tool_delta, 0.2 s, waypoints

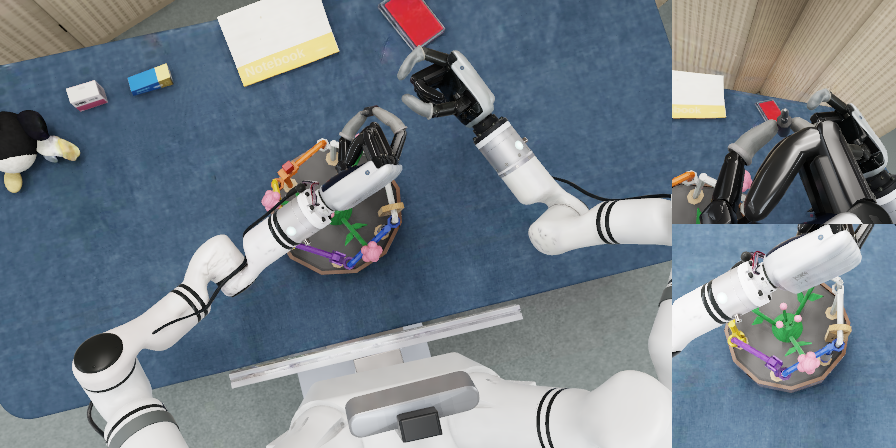R 99 687 264, -85 -51 -16, -16 -4 99, 22, tips -20 102 114, -37 122 138, -30 83 79, -44 83 63, -60 81 54. L 48 671 223, 17 37 92, 90 -44 1, 11, tips 15 101 115, 42 113 137, 32 81 77, 43 81 61, 56 86 48. Camera 1008, 0 99 10, 100 0 0

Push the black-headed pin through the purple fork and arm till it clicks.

R497491507506489490506t500500500i500499500 L500500500500500500489t500500500
